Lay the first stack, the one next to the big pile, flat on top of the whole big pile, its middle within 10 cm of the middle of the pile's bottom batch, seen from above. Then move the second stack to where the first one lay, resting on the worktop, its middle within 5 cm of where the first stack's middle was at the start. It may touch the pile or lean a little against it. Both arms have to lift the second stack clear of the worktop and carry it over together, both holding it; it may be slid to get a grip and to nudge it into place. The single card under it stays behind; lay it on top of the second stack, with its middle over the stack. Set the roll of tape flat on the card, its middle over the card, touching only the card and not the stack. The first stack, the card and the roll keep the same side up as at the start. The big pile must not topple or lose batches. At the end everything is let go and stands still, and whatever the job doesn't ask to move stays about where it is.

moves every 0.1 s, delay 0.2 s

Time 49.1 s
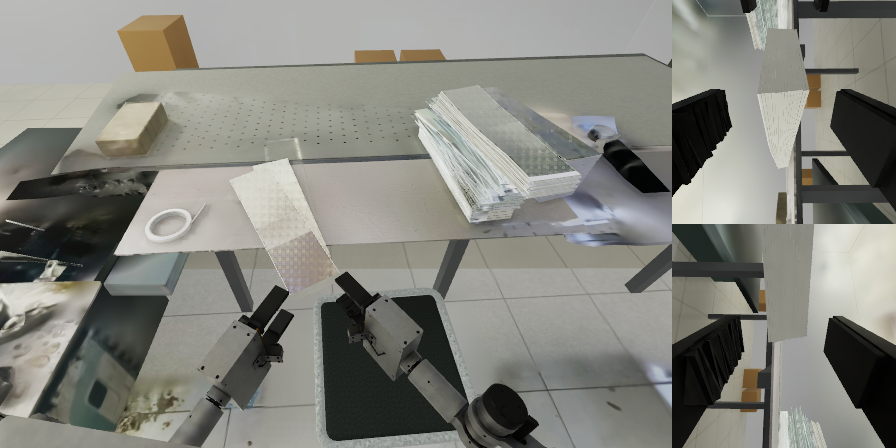C546 R502633336439501579499400500060e607628235 L476632328546500589500600500071e373618276 E508546

R495500503e499500508 L500499503
R491499505e495501510 L501499507500501500500
R489498505 L502499509
R491499505 L502499509
R491500505 L502499508
R492500505 L502500506500501500500
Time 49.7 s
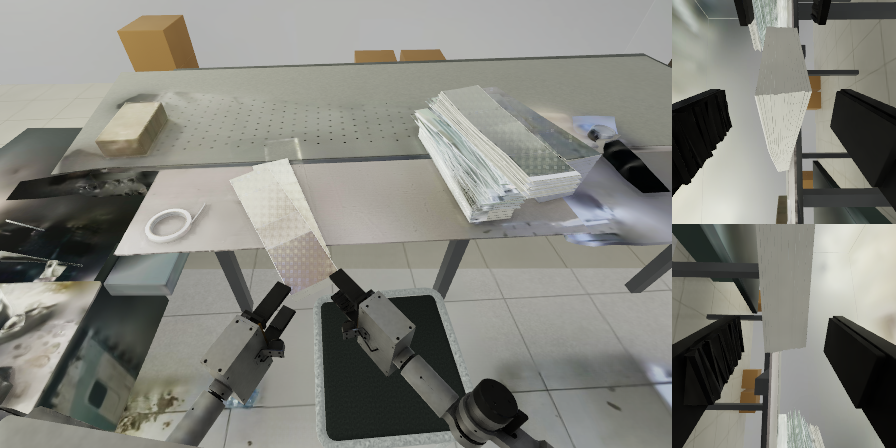C546 R499632338438500579499400499060e605628238 L477632331547500588500600500071e373618278 E508546

R493499504 L501500506
R494499504500501500500 L501499506
R495500504e499500512 L502499505
R496500504e502500515 L502500504
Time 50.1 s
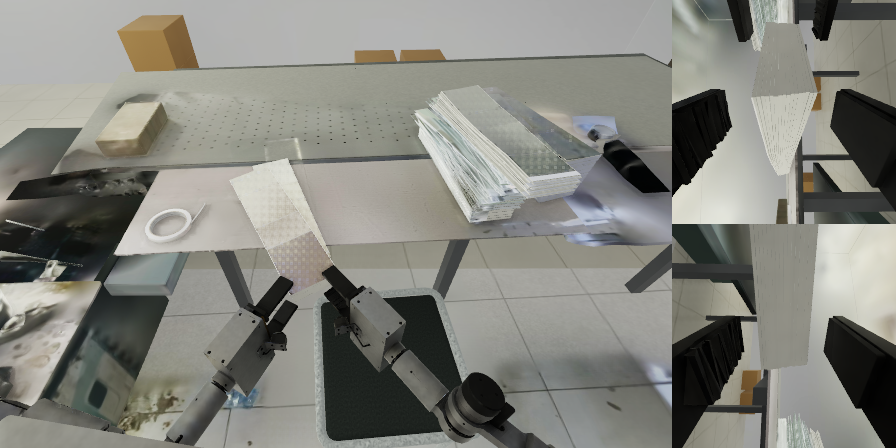C546 R495632339439501579499400500060e602628241 L477632333548500588500600500071e373617280 E508546

R496499504 L501500504
R496500504 L501500504
R497500503 L501500503
R497500502 L501500503
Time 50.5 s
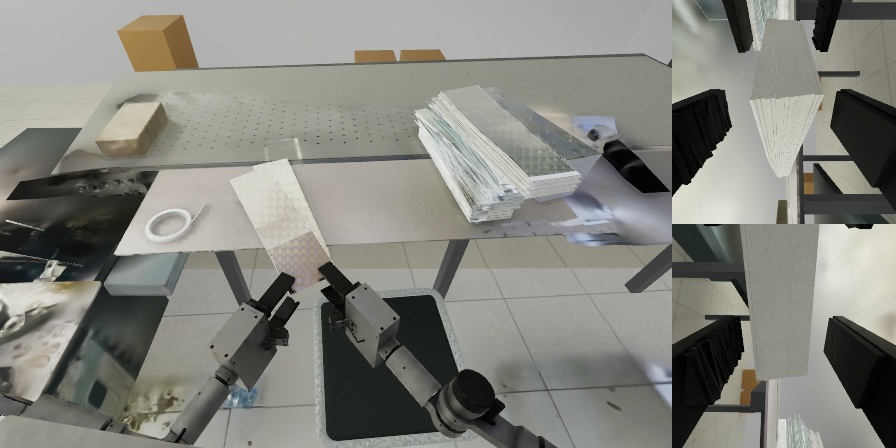C546 R494632341439501579499400500060e601628244 L478631335548500588500600500071e374617281 E508546

R497500503e502499512 L502500503
R497500503e503499514 L502500503
R497499503 L501499503
R497500503 L501500503
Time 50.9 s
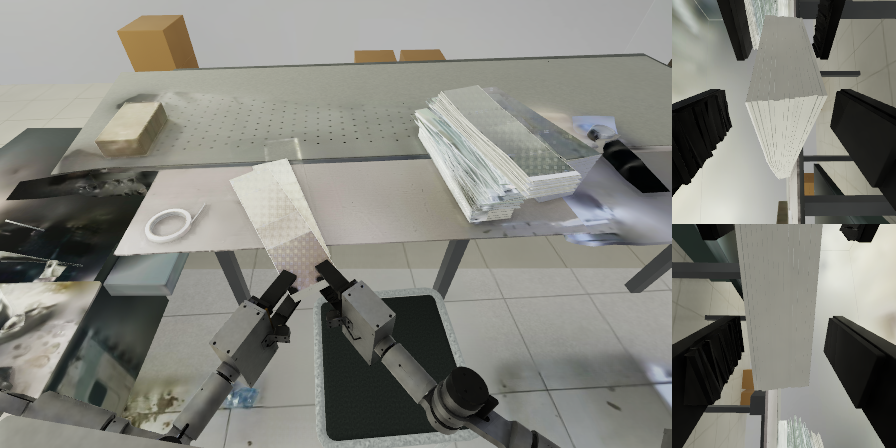C546 R493632342439500579499400499060e601627247 L479631336548500588500600500071e374617281 E508546

R497501503 L501500503
R497500503 L501500503
R498500503e501499511 L502500503
R498500503e502499513 L502500503
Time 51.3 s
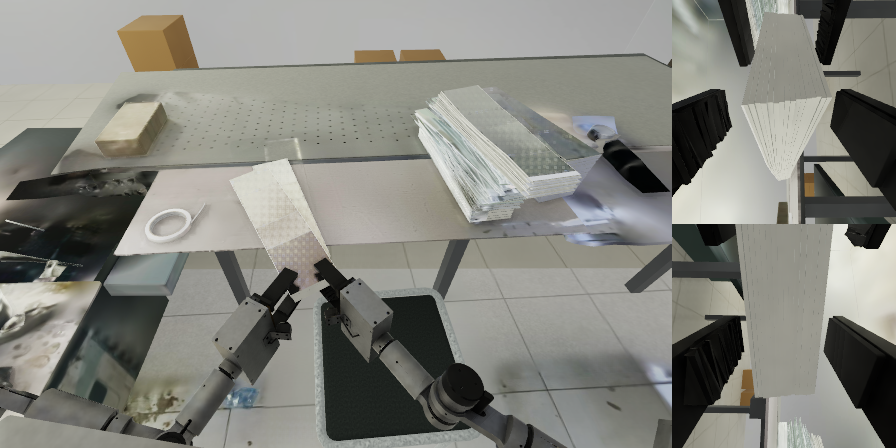C546 R492632344439501579499400500060e600627249 L479631337548500588500600500071e375617282 E508546

R498500502
hold
hold
hold
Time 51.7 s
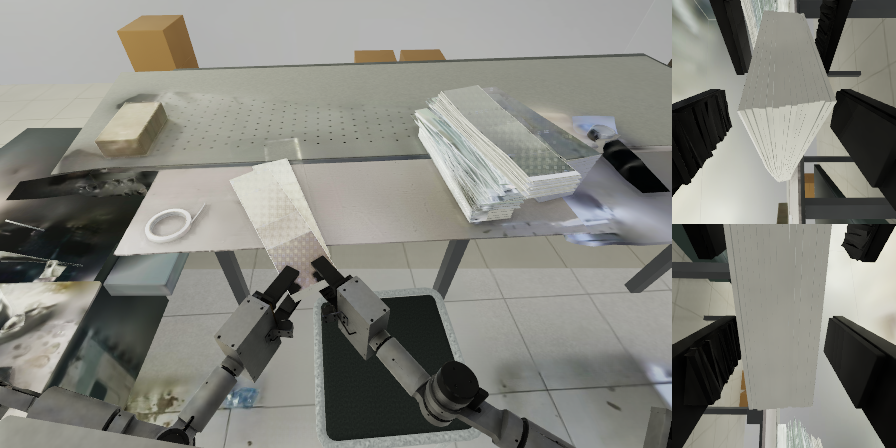C546 R491632344439500579499400500060e600627252 L480631338548500588500600500071e375617283 E508546

hold
R500500500499500500460 L499500500500500500460
R500500500499500500460 L500500500500501500460
R500500500500500501462 L500500500500500500460
R500500500500500501462 L500500500500500500463
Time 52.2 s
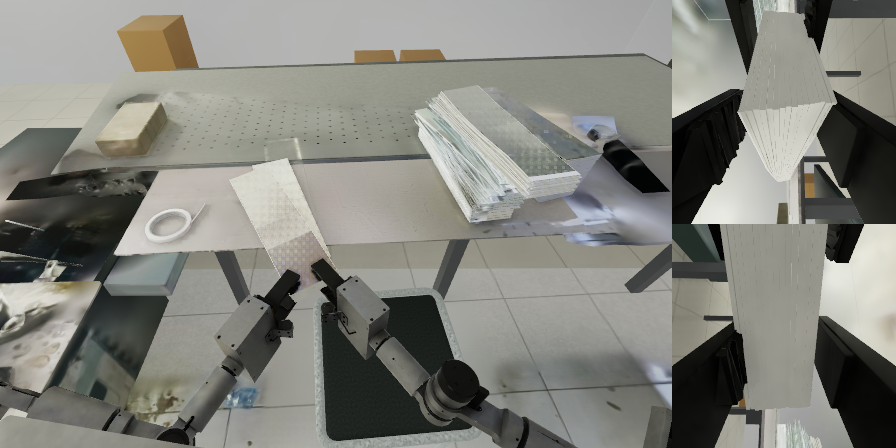C546 R491631345439501579499400500040e601627252 L480632338548500588500600500038e375617283 E508546

R500501500500500500462 L500500500499500500463
L499500500499500500463
L500500499
hold
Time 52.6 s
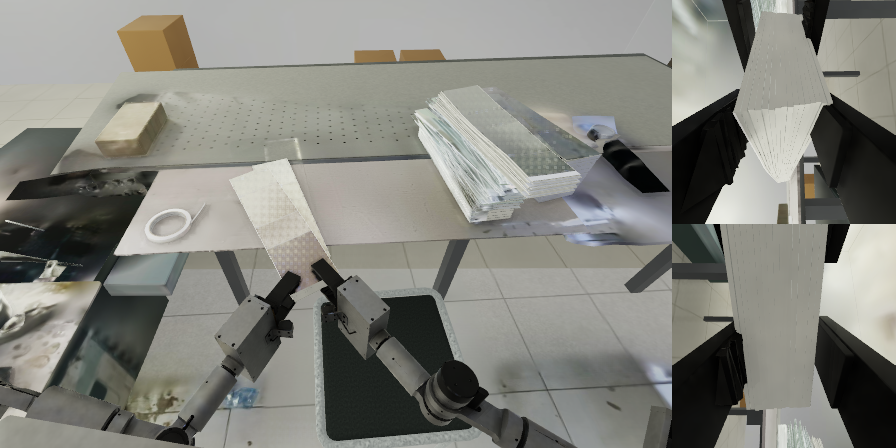C546 R491631345439500579500400500040e601627252 L480632338548501588499600500038e375617283 E508546

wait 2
R500498500 L500497500
R500495500 L500495500
R500490500 L501491501
R501487500 L501487501
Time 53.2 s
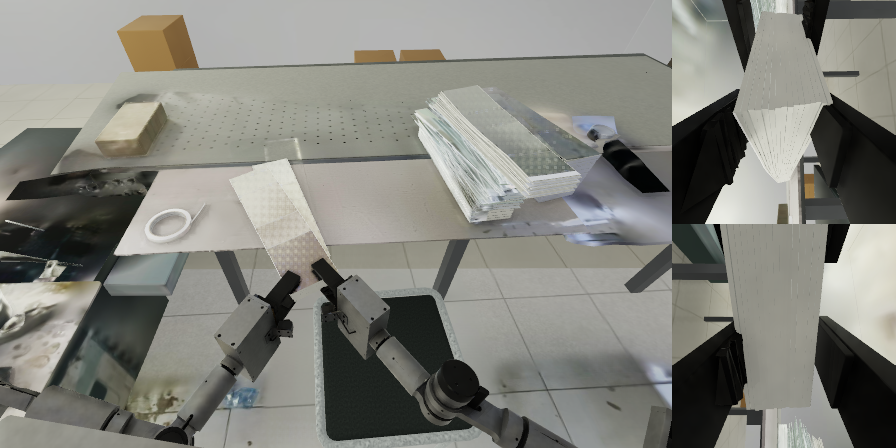C546 R491631344439501579500400501040e601627253 L480631338548501588499600499038e374617283 E508546

R501486500 L501485500
R500490501e505498512 L501490500
R502490501e506498512 L502490501
R504487501 L504487502
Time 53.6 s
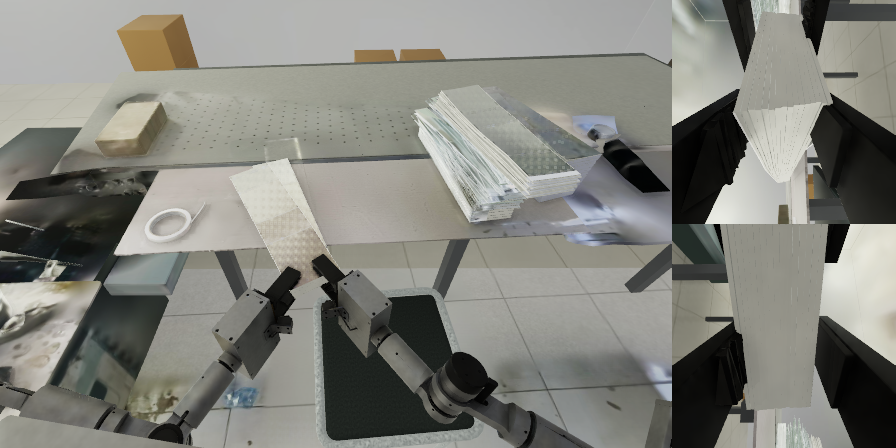C546 R491627344439502579500400502040e603626256 L480627338548502588499600498038e374617283 E508546

R505485502500501500490 L505485502
R505486502 L505485502501501500490
R505487502 L506486502
R506488502 L506488503
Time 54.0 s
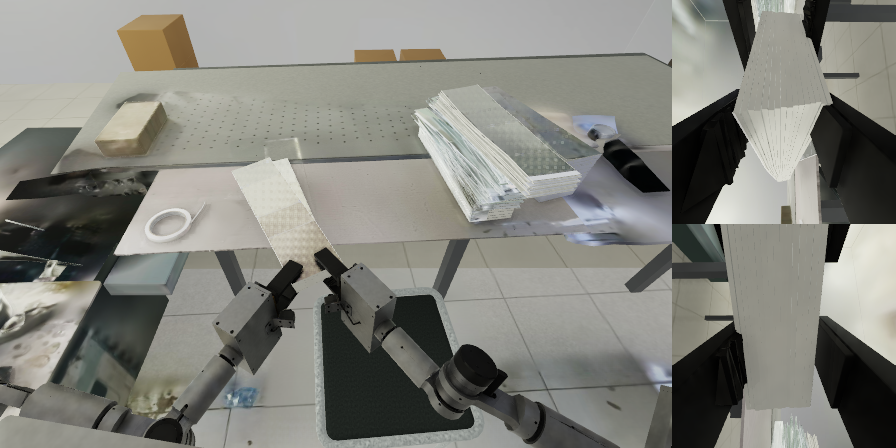C546 R493622345440502580500400503040e605625259 L482622339549502587499600498038e375617283 E508546

R503493502 L503493502
R500497501 L501496500
L500498500
hold
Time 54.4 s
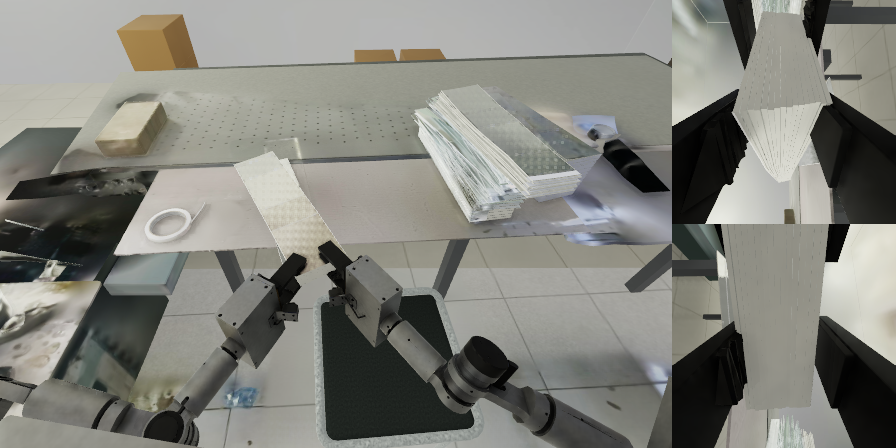C546 R494620346440502580500400502040e607625261 L483620339549502587499600498038e376618284 E508546

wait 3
R506500502501502499490 L506499502500501500490
R512500503 L512499504500502500490
R508500502 L508499504
R509500503500502500490 L508499504500502499490
R512500504 L512500505
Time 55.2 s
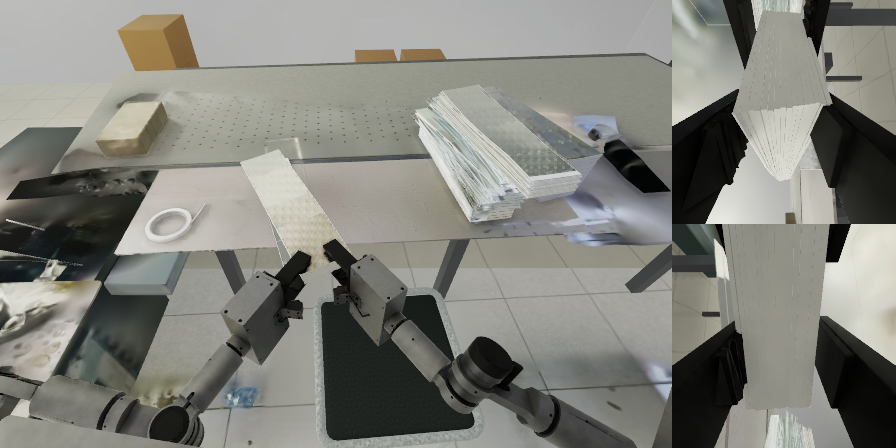C546 R498619346441502581500400502040e609625260 L486619341550502586499600499038e378618285 E508546

R513500504500502500490 L513500506500502500490
R513500504500503500490 L513499505500503500490
R514500504 L513499506
R511500503500501500490 L510499504501501500490
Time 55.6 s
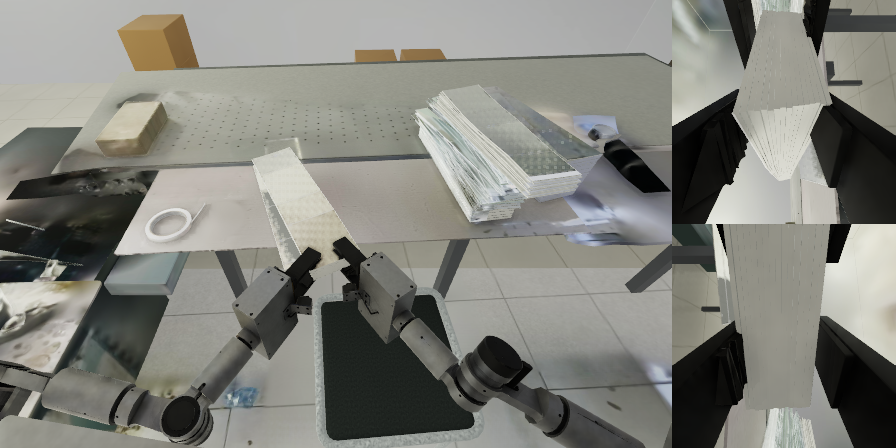C546 R503620348445502583499400502040e611625259 L492619343554502584499600499038e381618288 E508546

R511500504500502500490 L510499504501502500490
R512500504 L512500505
R513500504500502500490 L513499506500502500490
R514500504500503500490 L514499505500503500490
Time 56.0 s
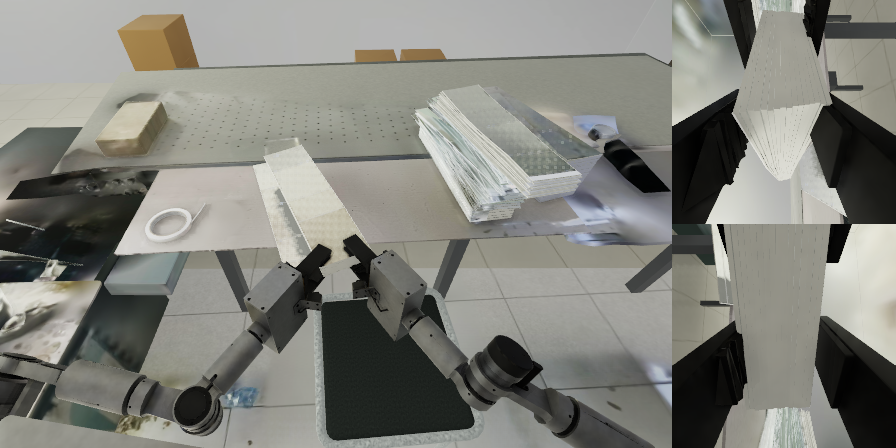C546 R508620350446502584499400501040e614625258 L496620345555501583499600499038e383618291 E508546

R513500504500503501490 L513500505
R514500504 L513500506500502500490
R510500503 L510499504
R510500504500502500490 L510499504500502499490
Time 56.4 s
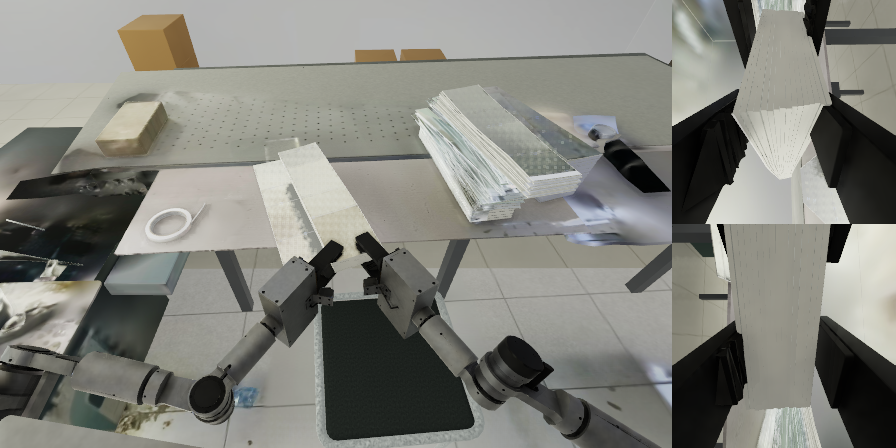C546 R514620352450502586500400502040e616625256 L502620347558501581498600500038e387618293 E508546

R513500504 L512500505
R513500504500502500490 L512499506500502500490
R514500504500503500490 L514499505
R513500504 L513499505500502500490e508501502
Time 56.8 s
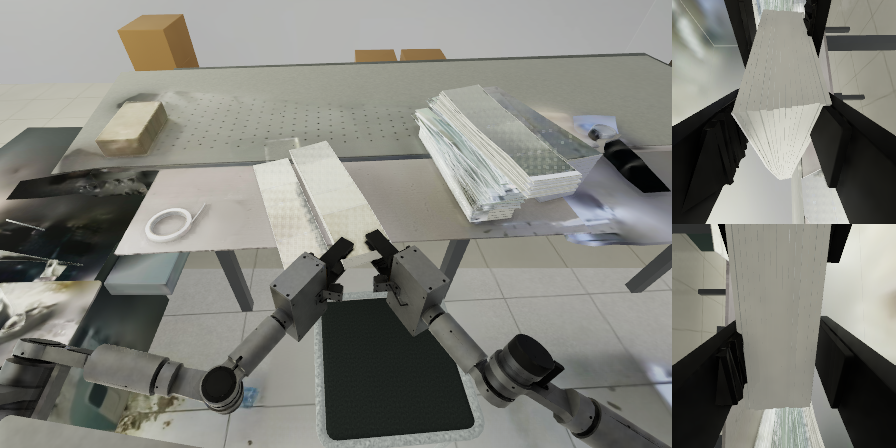C546 R518620353452502588500400502040e619625256 L506620349561501580498600500038e390618296 E508546

R513500504500502500490 L513500505
R510500503 L509500505500502499490
R510500503500502500490 L510499504
R513499504 L512500505500502500490
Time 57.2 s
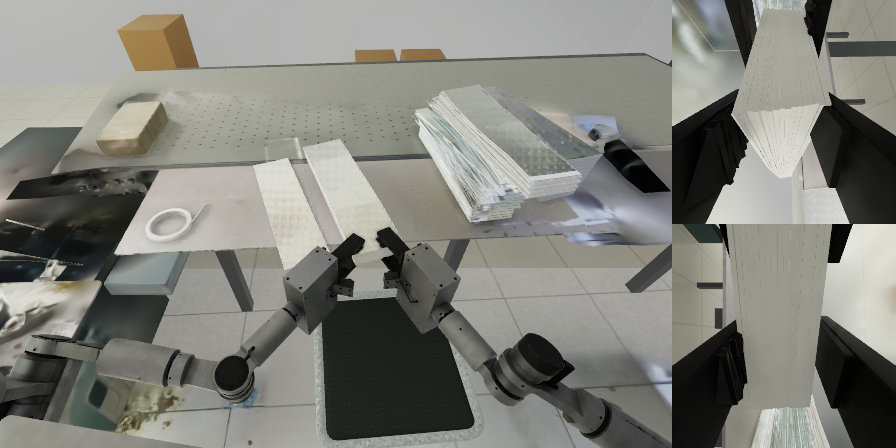C546 R524620355454502589500400502040e622624254 L511620351563501578499600500037e393618297 E508546

R513500504500502500490 L513500505
R514500505500503500490 L513499506500502500490
R514499504 L514499505500503500490
R513499504500502500490 L514499505
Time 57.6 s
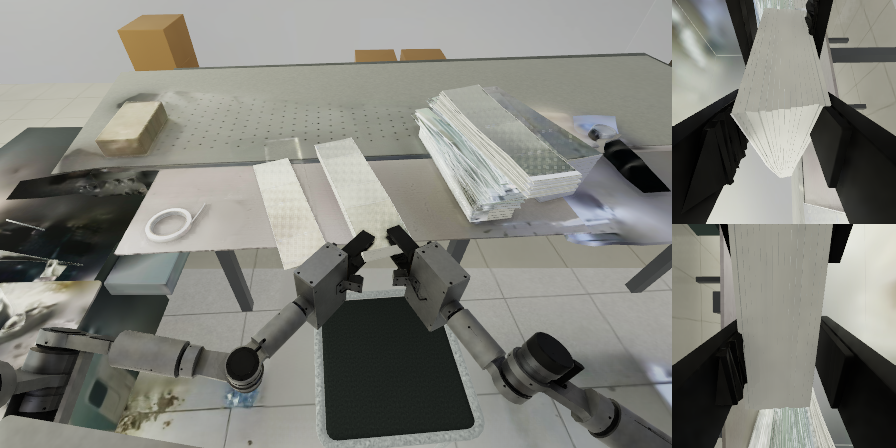C546 R529620357458502591500400502040e624624253 L517620353565501576499600500037e396617300 E508546

R510500504e501501494 L510500504500501500490
R510500504500502500490 L510500504500502500490
R514500504 L512500505
R514499504500502500490 L514499505500502500490
